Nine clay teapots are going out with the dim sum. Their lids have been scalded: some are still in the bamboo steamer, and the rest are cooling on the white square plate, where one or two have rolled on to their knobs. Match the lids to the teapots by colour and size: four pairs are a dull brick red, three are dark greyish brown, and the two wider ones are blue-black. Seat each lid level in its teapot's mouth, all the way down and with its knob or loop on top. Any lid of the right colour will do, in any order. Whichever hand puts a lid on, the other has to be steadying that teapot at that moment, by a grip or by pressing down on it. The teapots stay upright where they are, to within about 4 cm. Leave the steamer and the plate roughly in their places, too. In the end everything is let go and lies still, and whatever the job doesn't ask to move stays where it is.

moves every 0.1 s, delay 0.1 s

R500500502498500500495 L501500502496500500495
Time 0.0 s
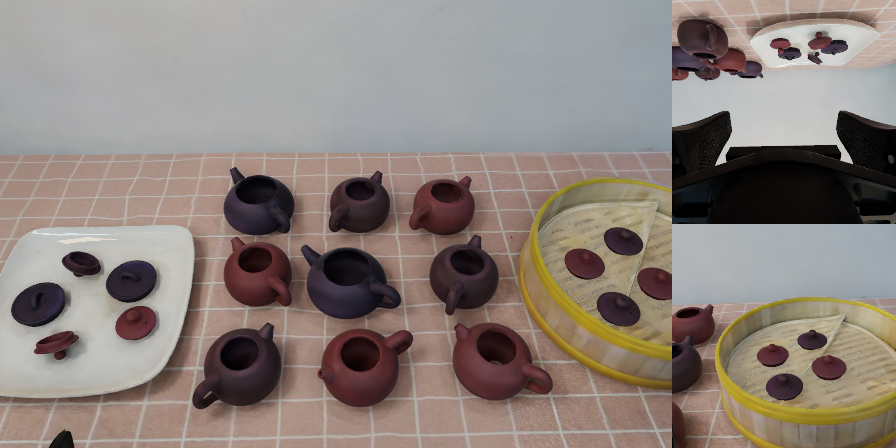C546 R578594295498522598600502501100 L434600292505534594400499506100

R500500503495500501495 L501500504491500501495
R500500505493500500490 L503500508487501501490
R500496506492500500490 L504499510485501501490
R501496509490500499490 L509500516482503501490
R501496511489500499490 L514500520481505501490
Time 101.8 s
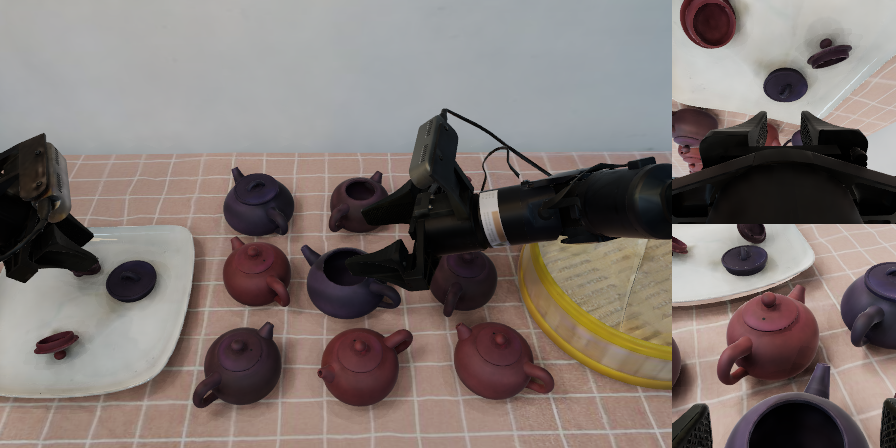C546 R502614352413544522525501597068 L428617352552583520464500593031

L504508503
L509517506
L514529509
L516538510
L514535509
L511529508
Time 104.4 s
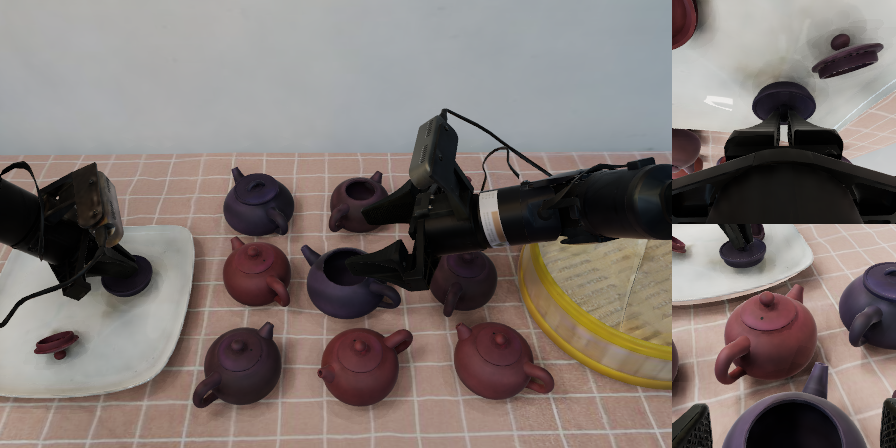C546 R502615352413544523525500597068 L435628356551583522464497593007

R497511502 L506468500506500502500
R498510502 L516472500504501502500
R498509502 L526475499502502502500
R498510502 L533473498501503503500
R498508502 L526479499501502502500
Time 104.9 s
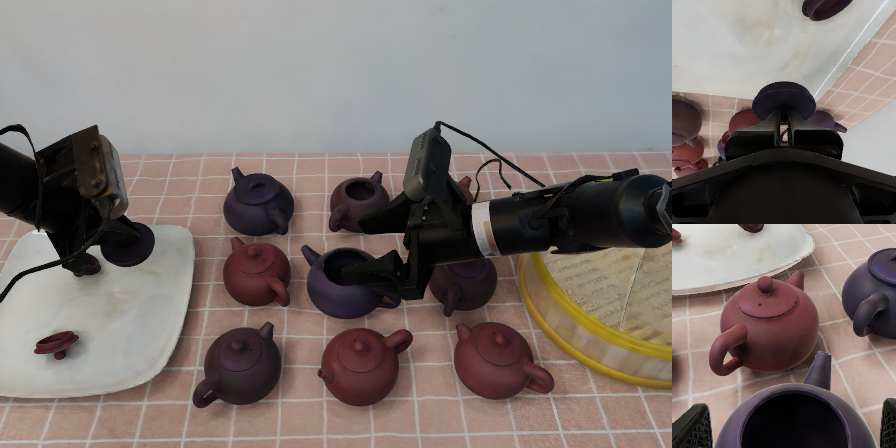C546 R501619353413544522525501597068 L440616356548583528466489593007

R498508502 L528484501500503502500
R498508502 L535489501499504502500
R498510501 L541490501498504502500
R498508501 L535492500499504502500
R498509501 L534494500499503501500
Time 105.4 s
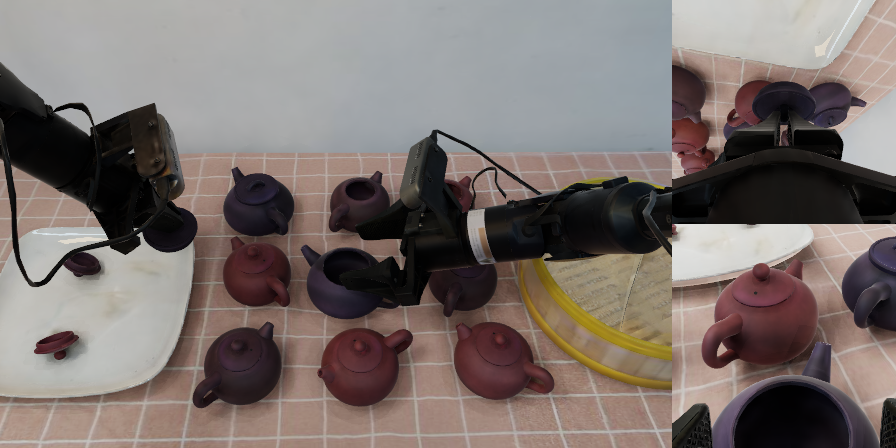C546 R501622353413544523525500597068 L454610357546585525471488595007

R499509501 L537496501498504502500
R499510501 L541497502498504502500
R499508501 L535500501498503502500
R499508500 L535505500497503502500
R500509500 L536508500496503502500
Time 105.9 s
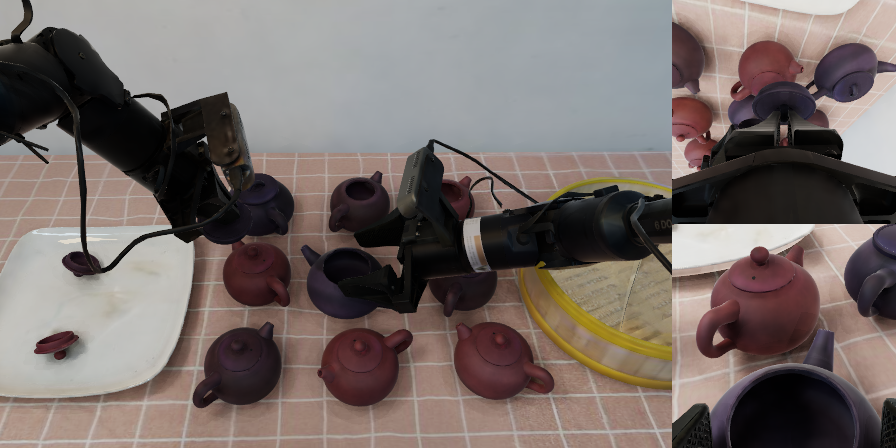C546 R500625353413544523525500597068 L469608357545587521476489597007

R500510500 L539509501496503502500
R500509499 L532507500497503501500
R500508498 L528510499497503501500
R501509497 L524512499498503501500
R501510497 L521513499498503501500
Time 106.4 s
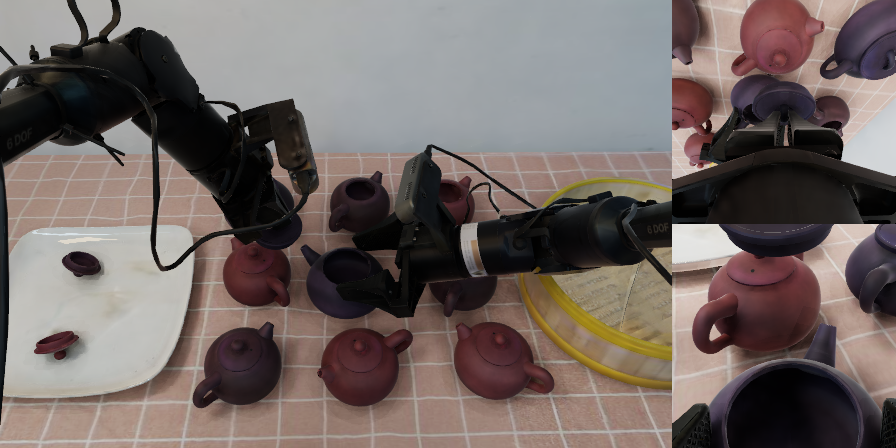C546 R500627353413544523525500597068 L482611357543589516481492598007

R502511497 L519512498498503501500
R502512497 L514509500499503500500
R502512497 L511507500
R503511497 L509507500
R503511497 L509506500
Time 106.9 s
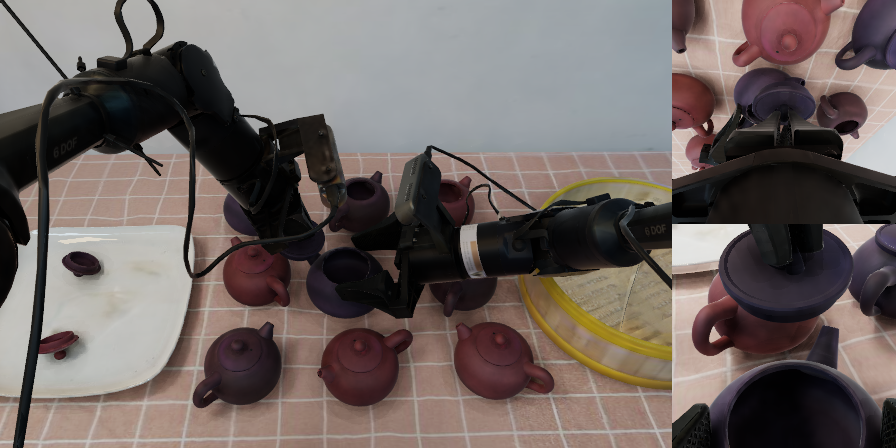C546 R499627353412542523525499597068 L488615356543590513484494599007

R503511497 L509507499
R503511497 L509507500
R503510497 L509508500
R502510497 L507507500
R502510497 L504506501
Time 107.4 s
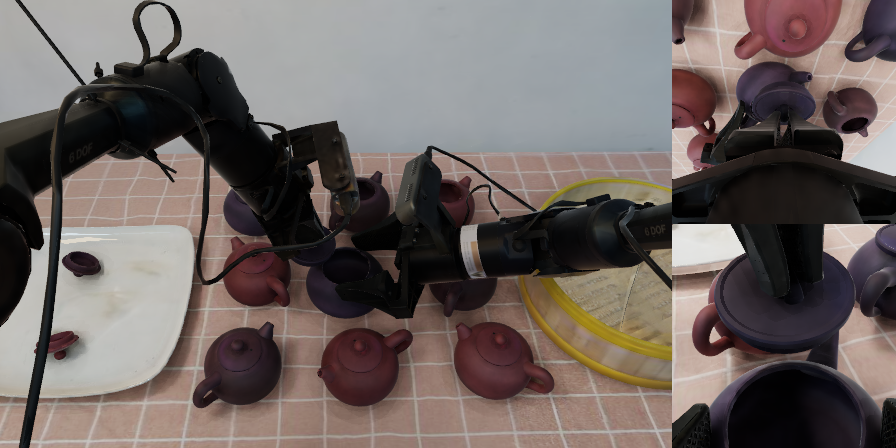C546 R499627353412542523525499597068 L491616355543590512486494599007

R502509497 L502505501
R502509497 L501504502
R502508497 L501504502
R502507497 L502504502
R502507498 L501503501
R501506498 L501502500
R501505498
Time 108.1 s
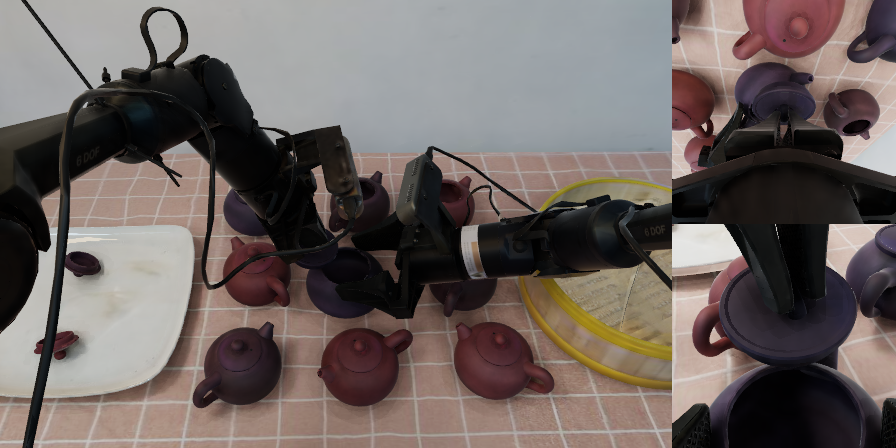C546 R499627353412541523525499597068 L492618355542590512485494599007

R501506498
R501505499
R501505499
R501505499
R501505498
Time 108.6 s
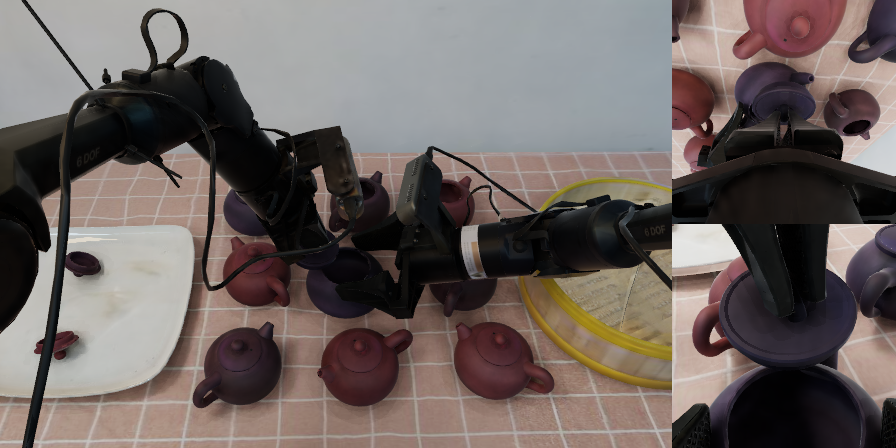C546 R499627353412541523525499597068 L492618355543590512485494599007

R501505498
R501505498
R501505499
R501505499
R501505499 L507503499
R501506498 L513507497
R501506498 L517510496
R501506499 L517512495
R501506499 L514512495
R501506499 L511511496
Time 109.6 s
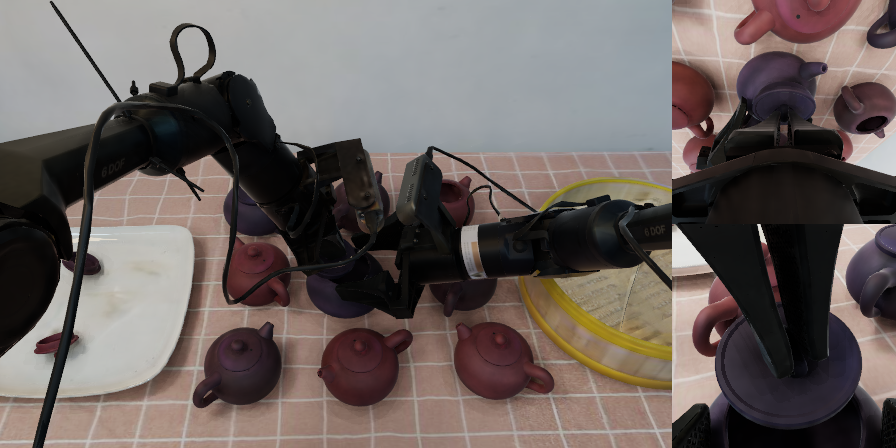C546 R499627353412541523525499597068 L497621353543590512486493599007

R501506498 L510508496
R501506498 L508508494
R501506498 L506508494
R501506499 L505508494497499501500
R501506499 L505507495497499501500
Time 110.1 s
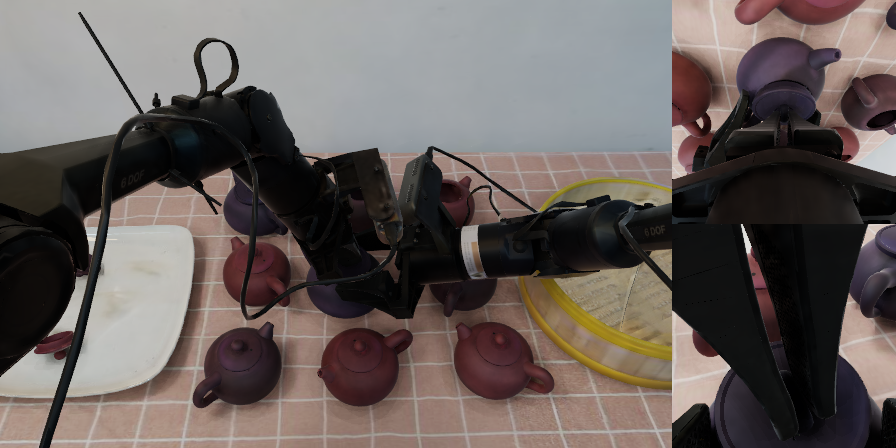C546 R499627353412541523525499597068 L501622353543589514486492599007

R501506499 L504506496
R501506498 L504505496
R501506498 L502504498
R501506499 L501503499
R501506499 L500503499
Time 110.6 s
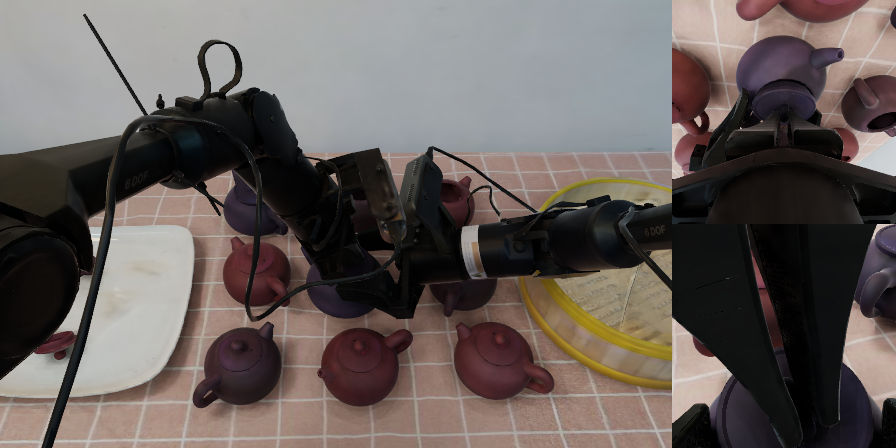C546 R499627353412541523525499597068 L502623353543589514484492598007

R501506499 L501503499
R501506498 L500503499
R501506499 L500503498
R501506499 L500503498
R501506498 L500503498
R501506498 L500503499
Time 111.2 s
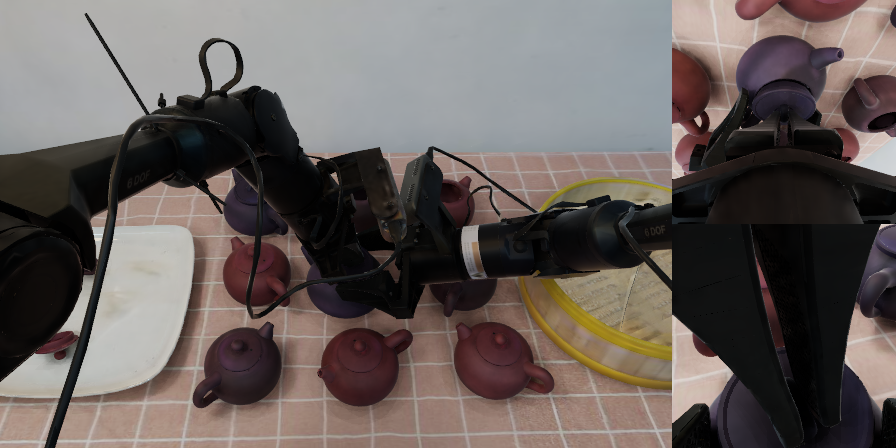C546 R500627353412541523525499597068 L502623353543589513484493599007

R501506498 L500503499
R501506499 L500503499
R501506499 L501503499
R501505499 L500502499
R501506499 L500502499
R501506498 L500502499
R501506499 L500502499
R501506499 L500502499
R501506499 L500502499
R501506498 L500502499
R501506498 L500502499500500500514
R501506498 L500502499500500500508
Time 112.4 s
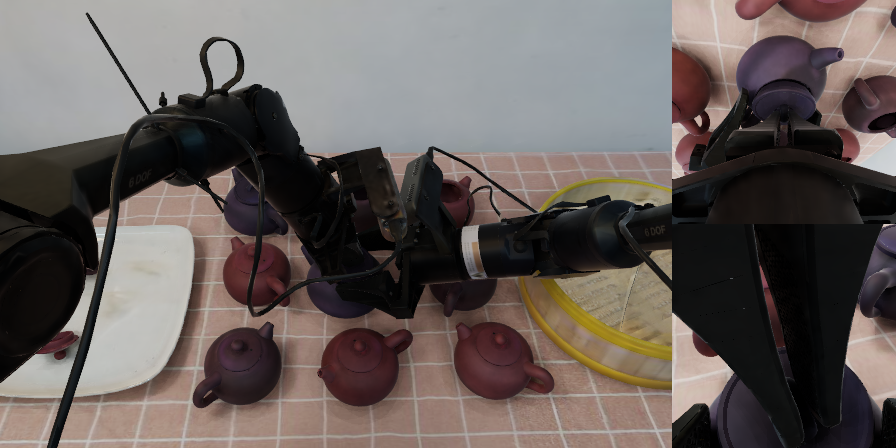C546 R500627353412541523525500597068 L502623353543590512484494599009

R501506499
R501506499 L498497501
R501505499 L498497501
R501506498 L498498501
R501506498 L498498501
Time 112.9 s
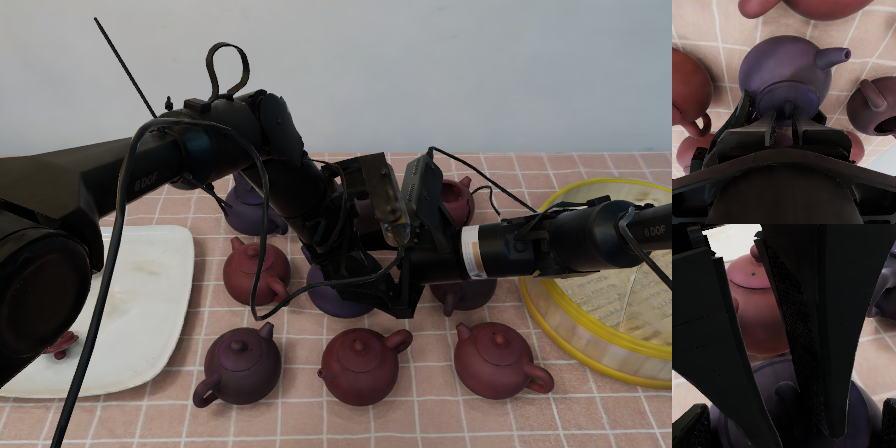C546 R500627353412541523525500597068 L502624352543590512485494599015

R501506499 L497489501502500499500
R501505499 L497481501503500499500
R501505499 L494468500505499498500
R501506499 L491455501507498497500
R501506499 L492459503507498497500
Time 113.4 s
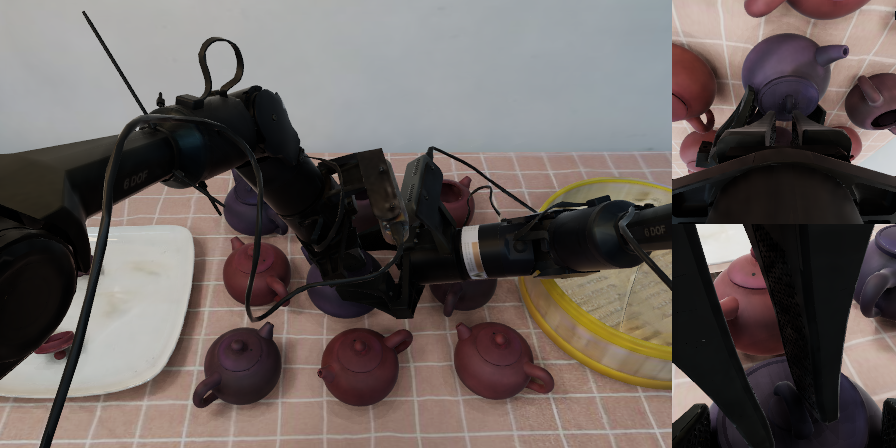C546 R499627353412541523525499597068 L502620352543589514484492598015

R500501500501500498500 L480466504505496498540
R499496500502500499500 L468473503503494499540
R498492501503500499500 L460475503502493500533
R498477503506500500500 L459479504501493500513
R498463505509500501500 L460484505500493501500
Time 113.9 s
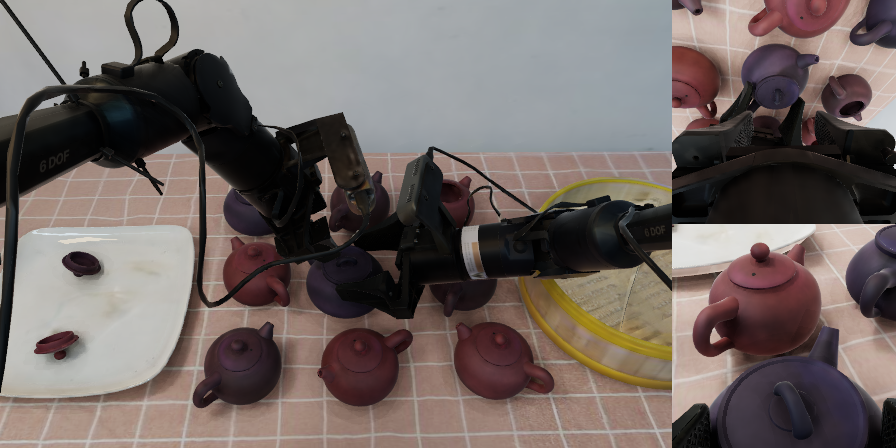C546 R500627353412541523525499597068 L492610352544588521477488597059

R497464505508499502500 L472489503500496501500
R502452503507501505500 L474491503500496501500
R506439502507504508500 L473491502500496501500
R507436503506505509500 L474490502500496501500
R507440504502509512495 L470490503500495501500
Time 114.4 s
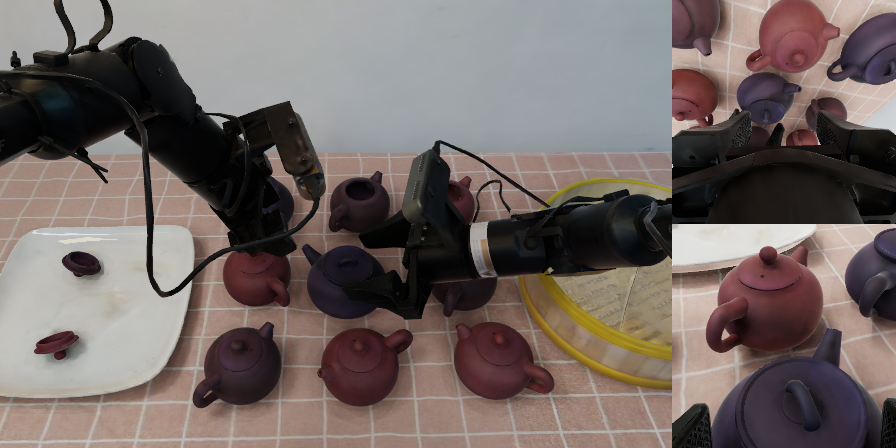C546 R502622351414544526527496596069 L480608353541589522470491595061

R507446504496513515495 L466491503500494501500
R507451503493516518490 L461492503499493502500
R507452504492517519490 L459492503499493502500
R507452504492517519490 L458491504499492502500
R507451504493516519490 L459491503499492501500
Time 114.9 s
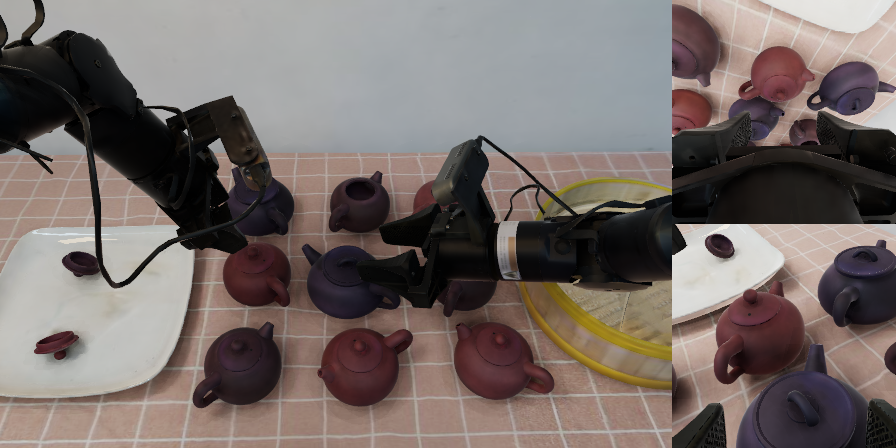C546 R506615349415538537544513589055 L467608354537590523461493592061

R508450504493516520490 L459492503499492501500
R508450503494517520490 L459492502499493501500
R508450503494517521490 L459492502499493501500
R507450502495516521490 L459492502500493501500
R507450502495516522490 L459492503500492502500
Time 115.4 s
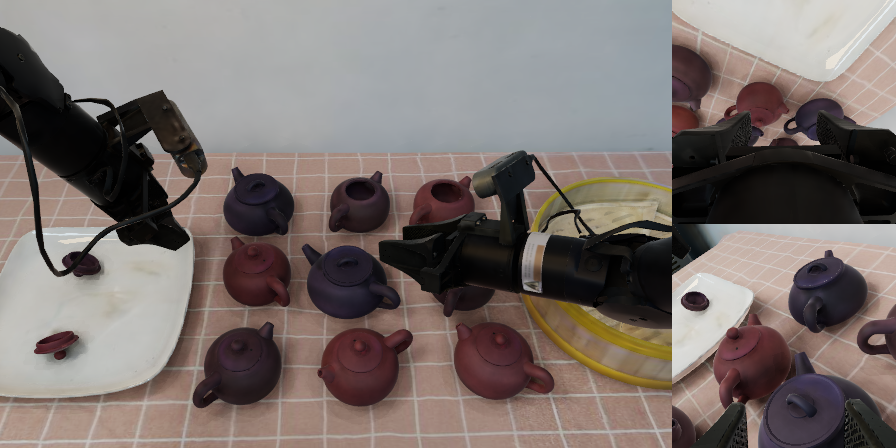C546 R512610348420533551560537571037 L451608354534591524451496587061

R507449501496516522490 L459492503500492502500
R507448501497516523492 L459491503500492501500
R508448501498516523500 L459491503500492501500
R509448500498516523500 L459492505500493501500
R509447500499516524500 L459494505500493501500
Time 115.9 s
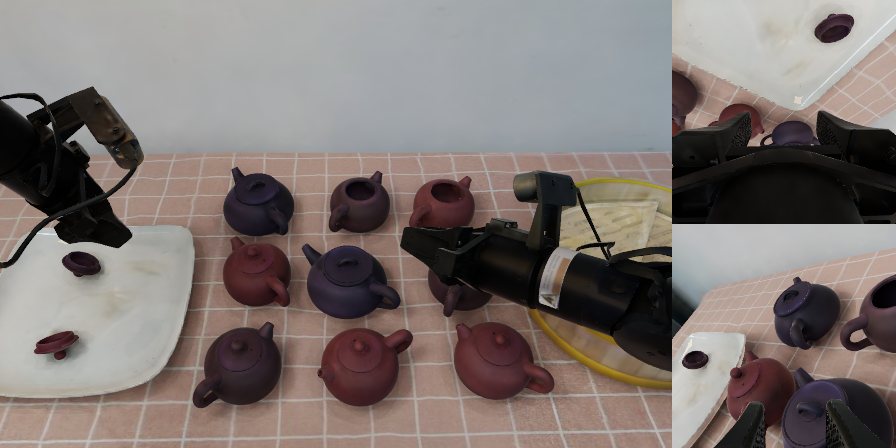C546 R517605346429528564566558547025 L435607355530592526441497581061

R510446500500515525500 L459496505500493501500
R510447501500515525500 L459497504500493501500
R511445500501515526500 L465500504499494501500
R513444500502515526500 L471504504499495501500
R513443501505513523500 L477506504498496501500
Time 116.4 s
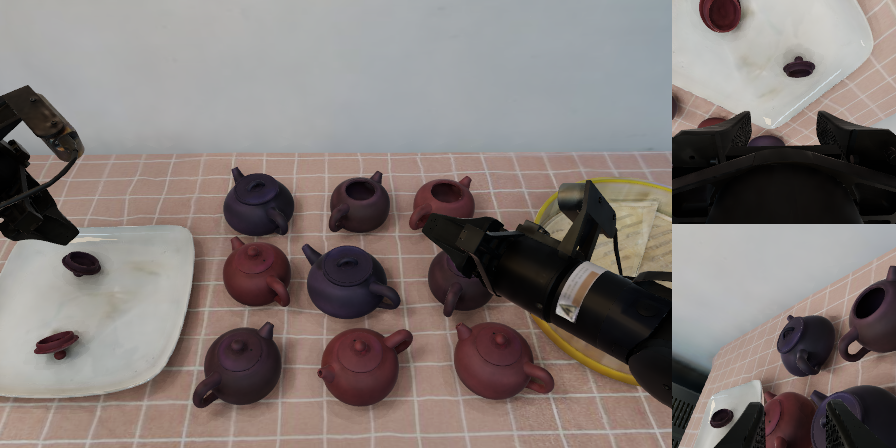C546 R522599343439523576559577524025 L420609356527593527433498574061

R512443504508510519500 L482505504499497500500
R510445505510508516500 L484503505499498500500
R506450504511505512500 L489500504
R501456507511503510500 L494500504
R497460509511502508500 L497501504
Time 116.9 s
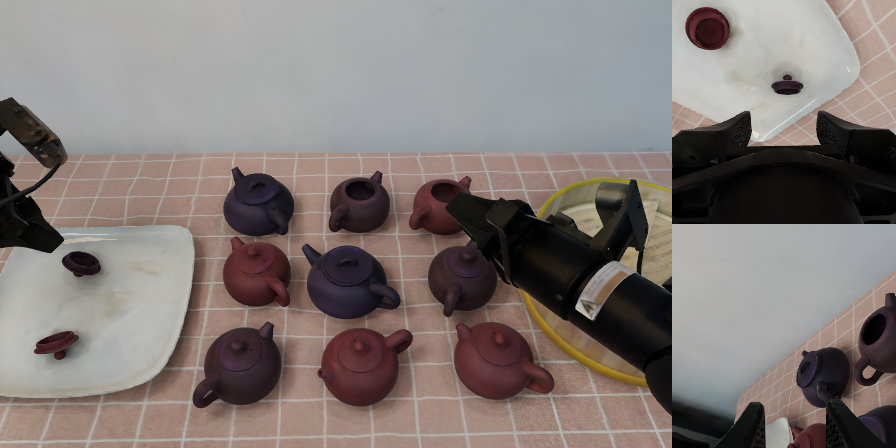C546 R526592343446517582551585516025 L415613356527593525430501572061

R494461511511501508500 L498503505
R493461514511501508500 L498504505
R493461514511501507500 L500505505
R493461514511501507500 L500505506
R494462512510501507500 L500503506
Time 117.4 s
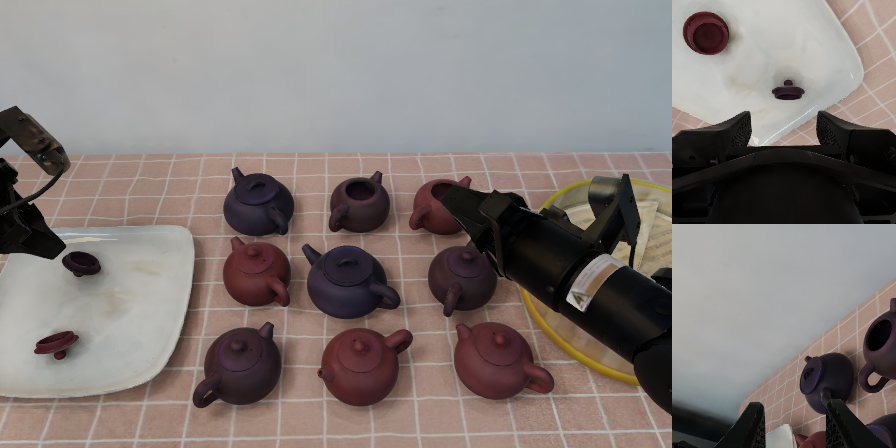C546 R525592345446516583550585516025 L415615356527593523430502572061

R496463509510501507500 L500500505
R497464507510501506500 L500497505
R498464506510501506500 L500496505
R498464506510501506500 L500496505
R498464506510501506500 L500496505
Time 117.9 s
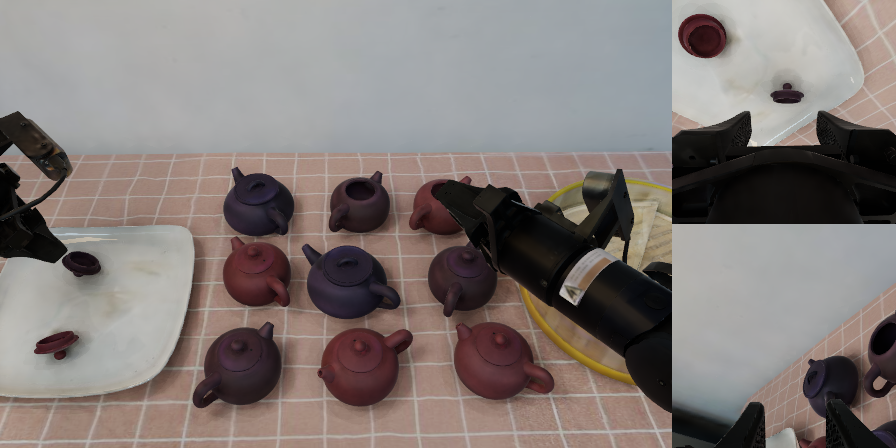C546 R524591346446515583549585516025 L414617356526594523430502572061

R499467505509500506500 L500496505
R499475503507500504500 L500496504
R499486501504500503500 L501497503
R500494500 L500498502
L500498501
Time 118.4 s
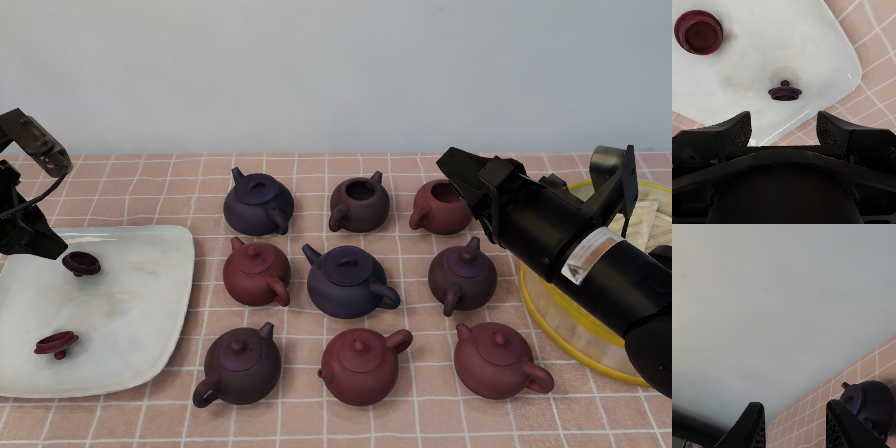C546 R523583348446506584545586523025 L415616357526593524430501572061

hold
hold
hold
L501508501
L502516503
L504529505
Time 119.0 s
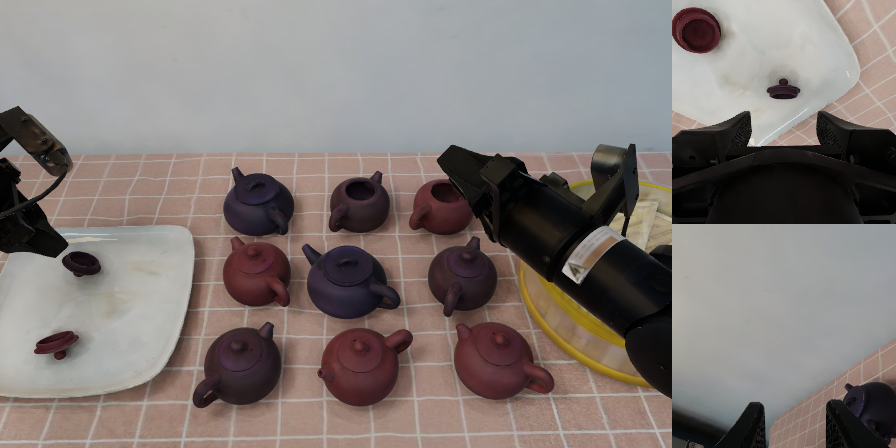C546 R523583348446505584545586523025 L414616358526593526430500572061

L506540504
L507543504
L507541504
L506531503
L505524502
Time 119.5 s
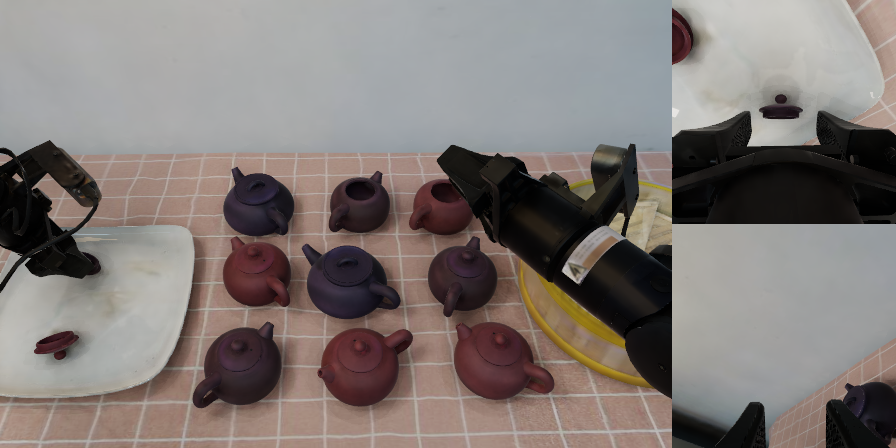C546 R523583348446505584545586523025 L417630361526593525430500572061

L503514500500500500495
L502508499500500500495
L501505497
L501504497
L501504496
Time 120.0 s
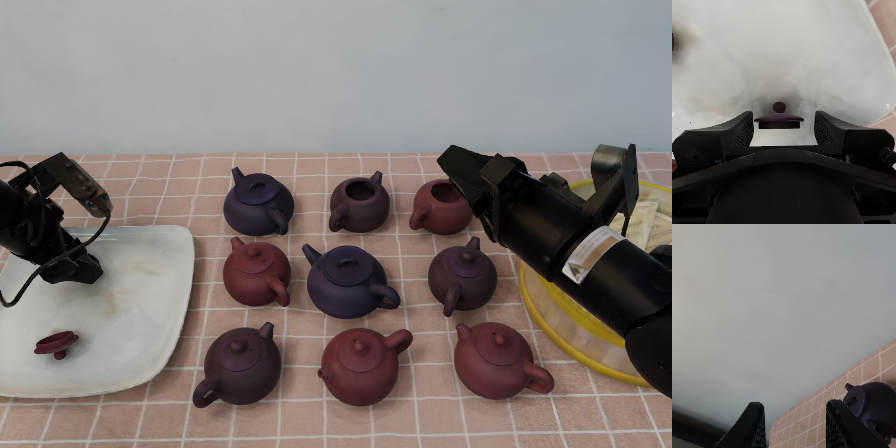C546 R523583348446505584545586523025 L418634362526593527430499572057

L501503497
L501502498499500500495
L500501499499500500495
L500501500499500500490
L500501500500500500490
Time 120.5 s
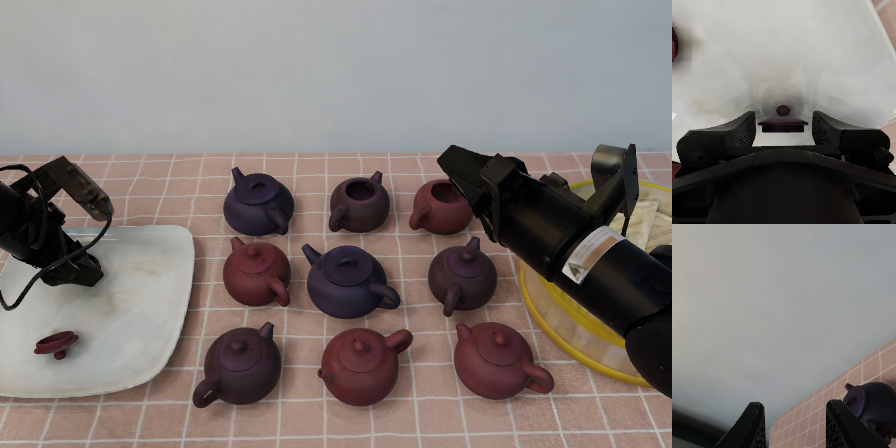C546 R523583348446505584545586523025 L418635361526593526430500572051

L500500500500500500490
L499499500500500500490
L500499500500500500495
L500499500500500500495
L500491501502500501495
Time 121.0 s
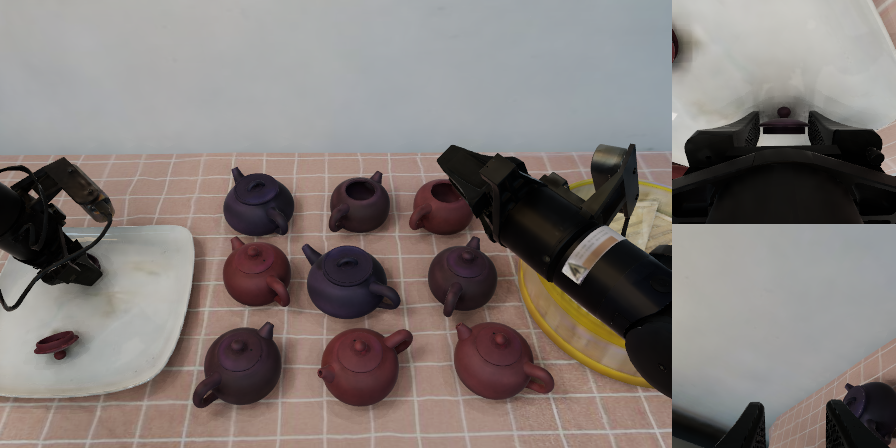C546 R523583348446505584545586523025 L418635361526593525430500572045

L501482500503500501505
L510471500504498500500
L519463499505496498500
L518471499504496498500
L524474498502492494500
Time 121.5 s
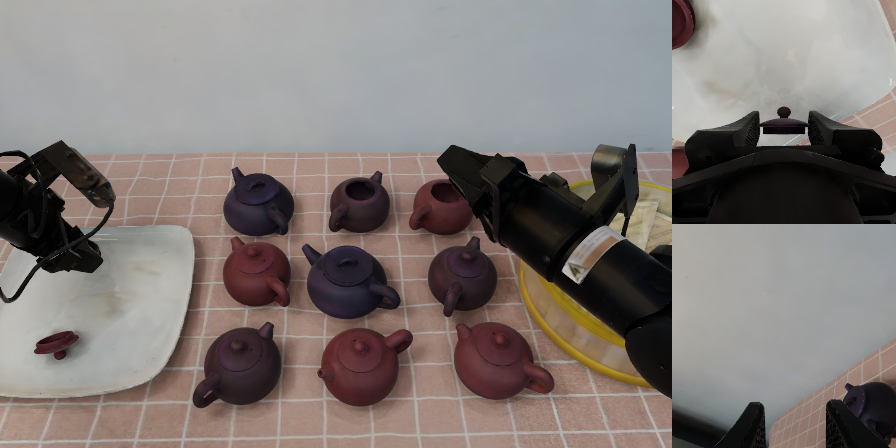C546 R523583348446505584545586523025 L421627361526592529430497571045

L529476498499487490500
L526480498499487491500
L526480499498485490500
L525481498497483488500
L527481498495481486500
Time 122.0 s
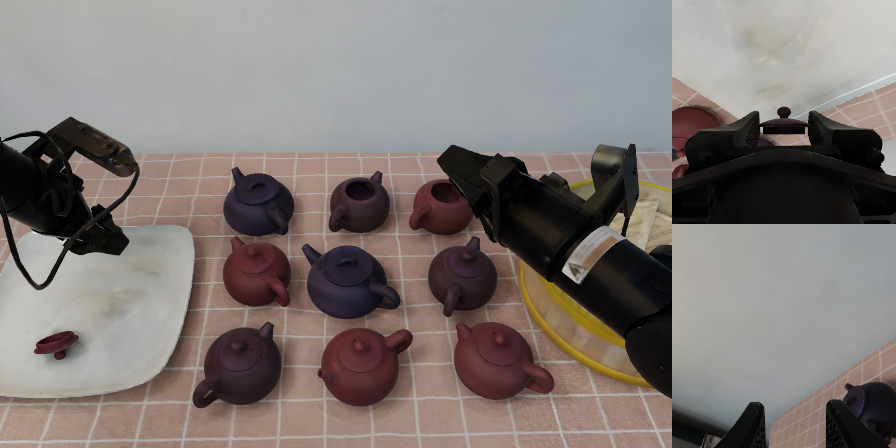C546 R523583348446505584545586523025 L431620360530590532420505560045

L529481498495480485500
L530481498494480484500
L530481497494480484500
L530481497493480484500
L530481497492480484500
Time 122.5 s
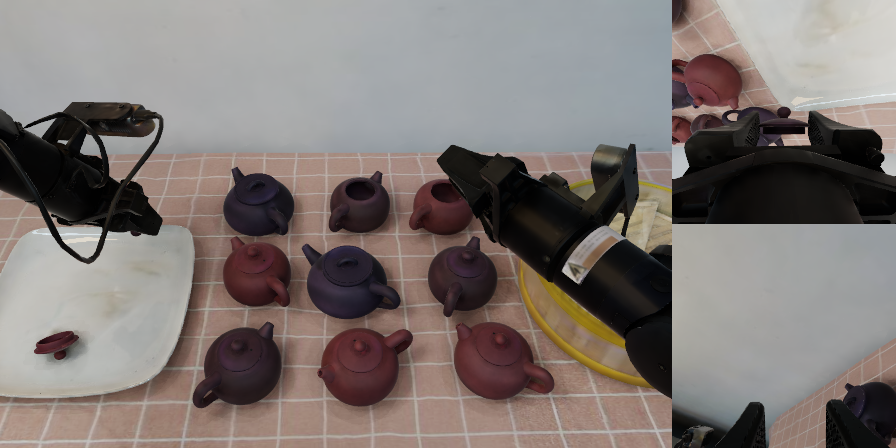C546 R523583348446505584545586523025 L442614360537586535410525535045

L530481497492481484500
L530482497492481483500
L530482497491482483500
L530482497491482483500
L530481497490483483500
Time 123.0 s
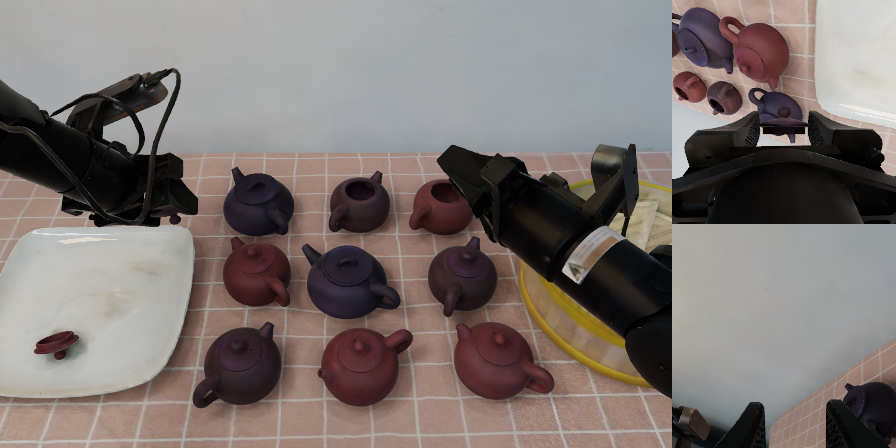C546 R523583348446505584545586523025 L453609359545582536412546507045

L530481497490483483500
L531481497489484483500
L531481497489484483500
L530480498489484483500
L530479499489484483500
